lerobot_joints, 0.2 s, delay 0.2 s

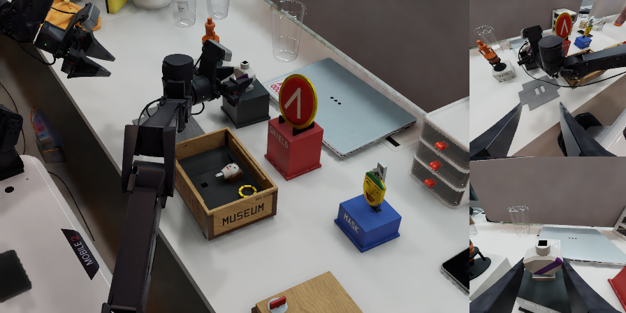R joints 52 162 138 18 47 4, 531 185 115, 99 10 -10, 10 -100 0, 56. L joints 21 41 39 -40 43 32, 247 268 200, 73 -43 -53, -51 -86 0, 59. Camera -118 -784 890, 41 63 -66, 84 -55 0
{"right_j1.pos": 51.5, "right_j2.pos": 162.1, "right_j3.pos": 137.9, "right_j4.pos": 18.5, "right_j5.pos": 46.8, "right_j6.pos": 3.7, "right_grip.pos": 64, "left_j1.pos": 20.8, "left_j2.pos": 41.5, "left_j3.pos": 39.0, "left_j4.pos": -39.9, "left_j5.pos": 42.6, "left_j6.pos": 31.8, "left_grip.pos": 69}

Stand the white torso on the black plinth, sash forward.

{"right_j1.pos": 51.4, "right_j2.pos": 162.2, "right_j3.pos": 137.7, "right_j4.pos": 18.9, "right_j5.pos": 46.8, "right_j6.pos": 3.5, "right_grip.pos": 80, "left_j1.pos": 20.8, "left_j2.pos": 41.5, "left_j3.pos": 39.0, "left_j4.pos": -39.9, "left_j5.pos": 42.6, "left_j6.pos": 31.8, "left_grip.pos": 69}
